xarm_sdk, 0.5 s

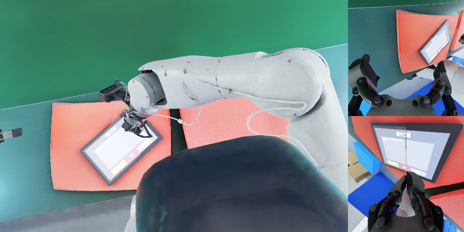R 298 144 123, -26 41 -87, 45 -75 -49, 0. L 349 489 181, 22 -49 -84, -13 -87 47, 120. Camera 188 27 958, 15 -3 -99, -19 -98 0
right.set_servo_cartesian([298.2, 143.6, 122.7, -150.8, 0.6, 31.3])
right.set_gripper_position(0)
left.set_servo_cartesian([349.0, 488.7, 180.6, 150.8, -15.0, -0.2])
left.set_gripper_position(842)

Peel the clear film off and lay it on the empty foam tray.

right.set_servo_cartesian([261.5, 200.3, 193.6, -149.9, 0.3, 32.1])
left.set_servo_cartesian([349.1, 488.7, 180.8, 150.8, -15.0, -0.3])
left.set_gripper_position(850)
